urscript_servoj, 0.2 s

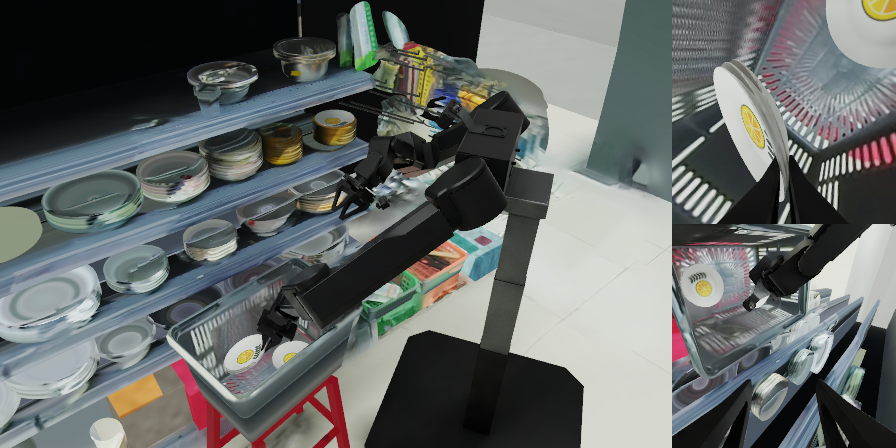R joints -46 23 52 -123 14 69 29, 356 38 3, 41 69 -59, 22 56 80, 50. L joints 53 -38 -100 70 26 -9 -50, 467 303 -304, 37 28 -88, -89 -16 -43, 6. Camera -118 1235 844, 31 -77 -56, -93 -37 0
servoj([-0.8078, 0.3943, 0.9057, -2.1448, 0.2377, 1.1992, 0.5139]) # right
rq_move(128) # right
servoj([0.9261, -0.6556, -1.7505, 1.2149, 0.4502, -0.1566, -0.8743]) # left
rq_move(240) # left

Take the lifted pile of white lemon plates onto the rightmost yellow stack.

servoj([-0.8042, 0.4004, 0.9038, -2.1465, 0.2398, 1.1971, 0.5153]) # right
rq_move(127) # right
servoj([0.9963, -0.7773, -1.7456, 1.4948, 0.3636, -0.1521, -0.9036]) # left
rq_move(255) # left
